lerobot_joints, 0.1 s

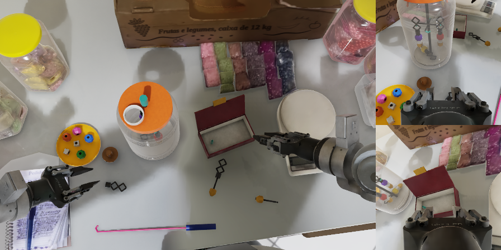R joints -101 38 35 134 88 -41 21, 339 -172 104, 53 48 -70, 16 -87 -47, 37. L joints 127 -19 -61 -117 -34 12 46, 313 245 91, 27 -65 -71, -93 -37 -1, 34. Camera 100 53 980, 32 -6 -95, -17 -99 0
{"right_j1.pos": -101.5, "right_j2.pos": 37.5, "right_j3.pos": 35.5, "right_j4.pos": 133.7, "right_j5.pos": 87.7, "right_j6.pos": -41.4, "right_j7.pos": 20.7, "right_grip.pos": 36, "left_j1.pos": 126.6, "left_j2.pos": -18.7, "left_j3.pos": -61.1, "left_j4.pos": -116.6, "left_j5.pos": -33.7, "left_j6.pos": 11.6, "left_j7.pos": 45.5, "left_grip.pos": 33}

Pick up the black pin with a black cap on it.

{"right_j1.pos": -93.4, "right_j2.pos": 35.8, "right_j3.pos": 26.7, "right_j4.pos": 135.6, "right_j5.pos": 99.0, "right_j6.pos": -40.0, "right_j7.pos": 35.2, "right_grip.pos": 35, "left_j1.pos": 128.8, "left_j2.pos": -17.7, "left_j3.pos": -69.6, "left_j4.pos": -122.5, "left_j5.pos": -29.6, "left_j6.pos": 21.2, "left_j7.pos": 52.4, "left_grip.pos": 34}
